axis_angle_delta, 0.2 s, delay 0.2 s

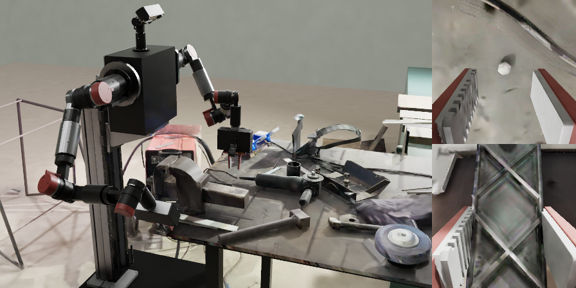R 286 -422 24, -2 63 -78, 100 1 -1, 36. L 358 99 47, 0 -3 -100, -100 -3 0, 32. Camera 946 -1739 847, -32 88 -34, 94 34 0

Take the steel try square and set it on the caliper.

right gripper: 5.6
left position: 0.0 0.1 -2.1; rotation: -0.98 -0.09 0.19 0.4; gripper: 3.2
